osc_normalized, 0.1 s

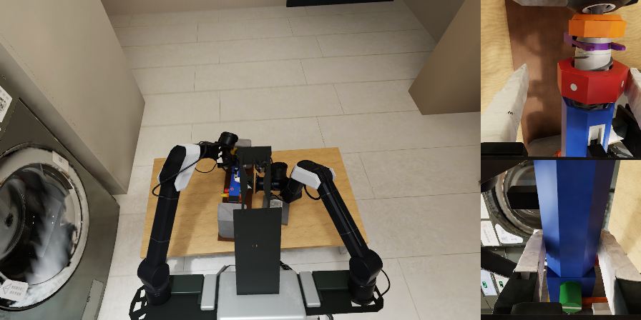R 366 63 441, 12 99 -1, 1 -1 -100, 42. L 456 74 447, 36 -29 -89, -10 -96 27, 82. Camera -189 39 1439, 56 1 -83, -3 -100 -3

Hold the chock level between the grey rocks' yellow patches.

[0.000, 0.000, 0.000, 0.000, 0.000, 0.000, 1.00, 0.001, -0.009, -0.002, 0.102, -0.014, 0.005, -0.62]
